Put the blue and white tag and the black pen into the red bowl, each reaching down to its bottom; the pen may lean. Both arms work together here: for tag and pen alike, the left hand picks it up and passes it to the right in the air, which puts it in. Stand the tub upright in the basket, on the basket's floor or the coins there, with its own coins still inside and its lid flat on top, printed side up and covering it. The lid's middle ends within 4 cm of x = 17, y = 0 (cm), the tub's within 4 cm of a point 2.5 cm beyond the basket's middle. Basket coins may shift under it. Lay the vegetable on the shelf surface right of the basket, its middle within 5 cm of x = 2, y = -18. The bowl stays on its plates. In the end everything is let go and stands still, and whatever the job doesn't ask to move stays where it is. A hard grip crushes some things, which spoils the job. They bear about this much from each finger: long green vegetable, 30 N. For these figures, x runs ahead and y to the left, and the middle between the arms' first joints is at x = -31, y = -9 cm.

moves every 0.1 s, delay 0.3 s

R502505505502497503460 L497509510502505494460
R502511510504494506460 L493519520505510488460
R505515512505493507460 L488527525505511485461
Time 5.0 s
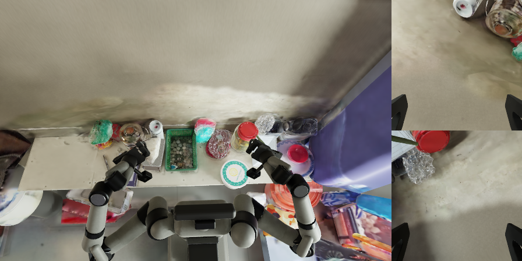C562 R572716347500563577413462532089e607743253 L441714343501561579419546465089e412744248

R504515511505493507471e491523501 L488524524505511485482e505521505
R503516510504492507487e492523503 L489523524505512485500e503519511
R501510510507492506500 L490518524507512485500
R502510511507493507500 L489517524507511485500
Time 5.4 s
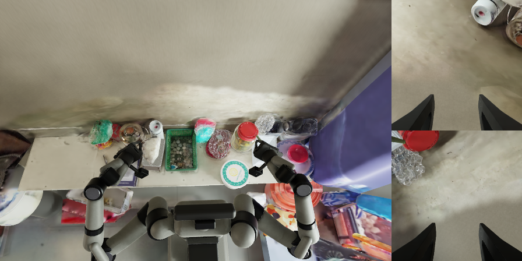C562 R574722351489559580415452523030e605747252 L439723352525554580424562481036e413748248

R504513511505493507500 L490522524506511485500
R503512511505492507500 L491521524506512485500
R503511511505492507500 L492521525505512485500
R502511510505493507500 L496522526502512486500
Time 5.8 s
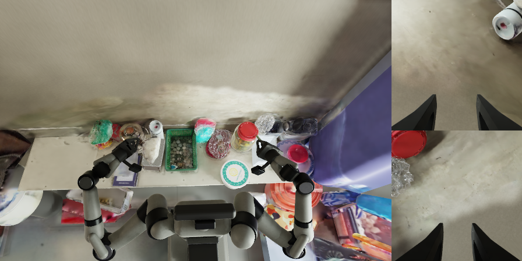C562 R575727356476551583418444510026e602754252 L436732362548539578438578500036e412753254

R502510510505493506500 L501521525500512487500
R501506507504495504500 L502513517499508492500
R500506507503494505500 L506512516495507494500
R498508508503492506500 L513516519491508492500
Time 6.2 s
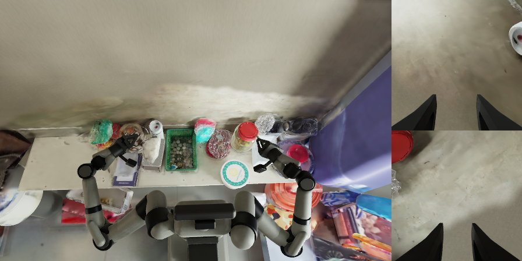C562 R577732360464543583423436499026e601758254 L434742372568524569457590511036e410753263

R500509507502494504500 L512518515492507494500
R498507507503494504500 L513513513490505497500
R496509510503492506500 L520512514485504498500
R495512511501490507500 L527515512480504500500
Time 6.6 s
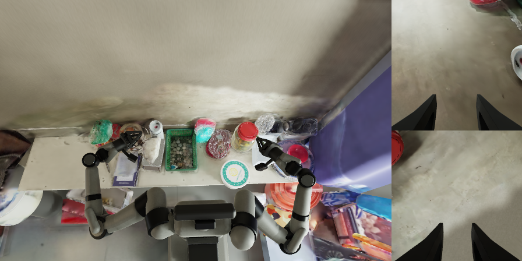C562 R578735363456538581427432492026e600760257 L438749378577523560468594506036e406747272

R494510511501490506500 L525512510481503503500
R491510511500490505500 L525509508481503504500
R488510510499489505500 L526508507481503504500
R486509510497489504500 L525506508482502504500
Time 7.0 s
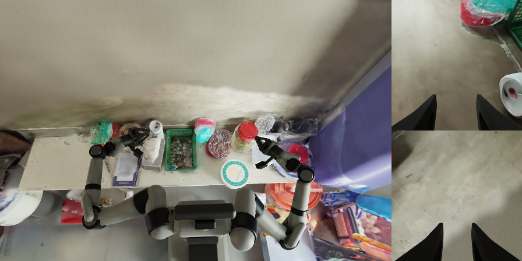C562 R577740368444532576435426483026e601762261 L447755383581534549470594485036e403737280

R485509509496490503500 L525504510483502503500
R483507508496490502500 L527506508482501503500
R482507507495490502500 L528509507481501504500
R482506506494490501500 L527512503482500505500
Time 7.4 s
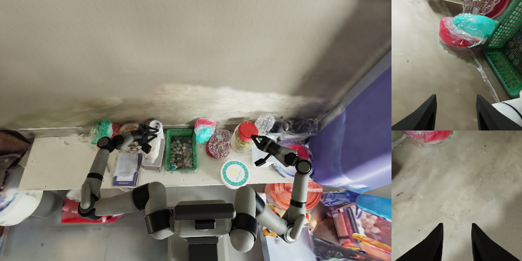C562 R572744372432531567442421478026e603760267 L457760385580549534465585460036e403728288

R481505505493490501500 L525515502483498506500
R480504505493490501500 L523520497483495508500
R479502504493491500500 L524521494484495509500
R480500503493492500500 L519523490486493510500
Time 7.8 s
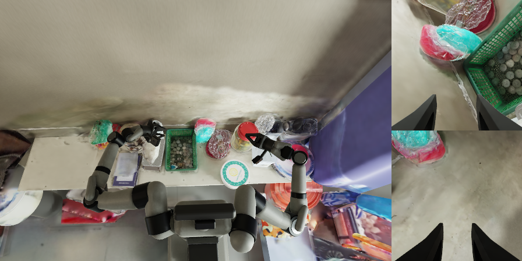C562 R566748375425535556446419478026e607755274 L465767387575562521461568438036e405729294

R480501503492492499500 L514525489488491512500
R481502505492493499500 L510527486490491514500
R481501505492493498500 L505528486491490514500
R481500505492493499500 L504527484493489515500
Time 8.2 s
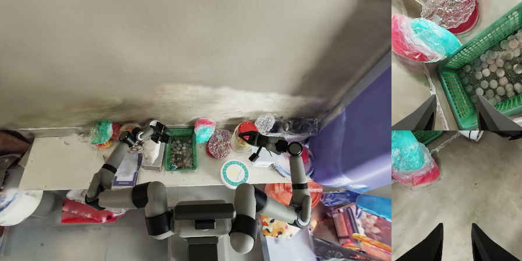C562 R557750375418540542449416481026e612746280 L474775385565575515463548421036e406729296

R482499506493493499500 L502528483493489515500
R482497506494493499500 L502527483494490515500
R482497506494492499500 L502527485494489515500
R482497505494492499500 L506525483494489514500
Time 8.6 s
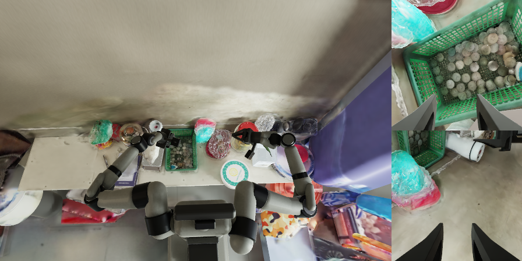C562 R549753376415546527450415487026e614736289 L474787380546588515469531410036e406729295

R481497505494493499500 L507524484494490514500
R479496505494492499500 L506524485495490514500
R479497504493492500500 L507523486495489514500
R486495503496495500500 L506512492497494508500
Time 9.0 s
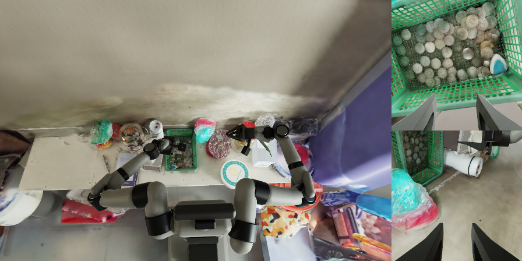C562 R543755378415550515449415491026e611731299 L473799373522597512481516403036e409733297

R488495502497495500500 L505510495498495507500
R488499501496495500500 L499513495498493509500
R485501501495495500500 L504517489496493509500
R490498500497496501500 L505509493497497504500e510499511
